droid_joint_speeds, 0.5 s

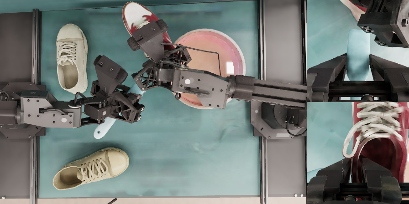R joints -9 10 -2 -20 63 54, 139 -13 202, 36 26 -90, 55 -84 -2, 11. L joints -3 -7 22 27 44 -80, 50 42 205, 28 -55 -79, -51 -78 37, 30. Camera 4 -9 854, 3 0 -100, 0 -100 0

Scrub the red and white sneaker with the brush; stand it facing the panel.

[0.02, 0.43, -0.36, -0.06, 0.03, 0.55, 1.00, -0.38, 0.51, -0.19, 0.69, 0.38, -0.90, 1.00]
